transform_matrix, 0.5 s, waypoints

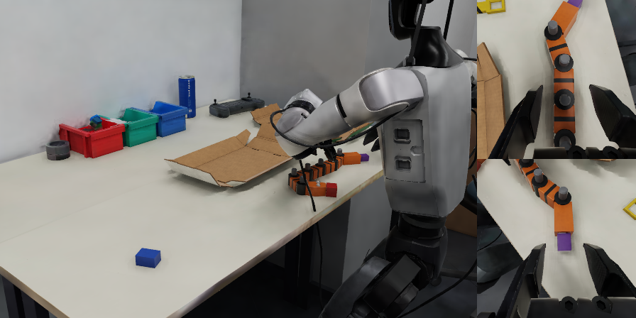R 187 -239 48, 45 54 -71, 77 -64 0, 46. L 241 -82 51, -12 -63 -77, -98 18 1, 54. Camera -319 966 478, 58 -73 -35, -78 -62 0
right matrix: 0.460 0.767 0.448 0.187 0.545 -0.642 0.539 -0.239 0.701 -0.004 -0.713 0.048; gripper: 0.046
left matrix: -0.132 -0.984 -0.117 0.241 -0.756 0.176 -0.630 -0.082 0.641 0.006 -0.767 0.051; gripper: 0.054

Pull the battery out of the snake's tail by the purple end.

right matrix: 0.466 0.764 0.447 0.192 0.540 -0.646 0.540 -0.232 0.701 -0.011 -0.713 0.013; gripper: 0.045
left matrix: -0.123 -0.987 -0.106 0.241 -0.760 0.162 -0.629 -0.094 0.638 0.004 -0.770 0.016
